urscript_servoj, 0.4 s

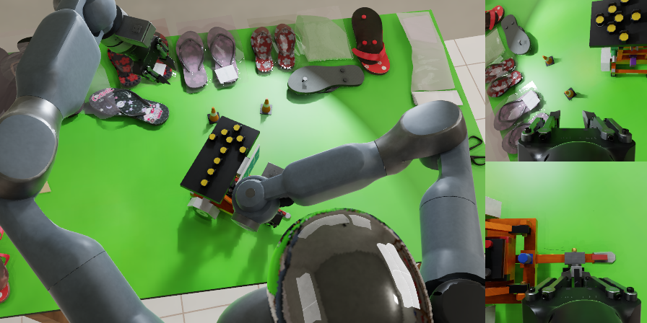R joints -162 -70 101 107 158 42 79, 364 -30 28, 19 -14 -97, -62 -79 0, 12. L joints -52 -64 98 -52 -45 -21 68, 661 144 278, 10 -38 -92, -80 51 -30, 35. Camera -38 104 1206, 43 -8 -90, -18 -98 0
servoj([-2.8195, -1.2183, 1.7707, 1.8706, 2.7512, 0.7244, 1.3756]) # right
rq_move(226) # right
servoj([-0.9157, -1.1153, 1.7060, -0.9137, -0.7849, -0.3654, 1.1881]) # left
rq_move(169) # left

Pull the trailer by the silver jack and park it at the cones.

servoj([-2.7950, -1.2010, 1.7602, 1.8749, 2.7539, 0.6401, 1.3837]) # right
rq_move(255) # right
rq_move(171) # left
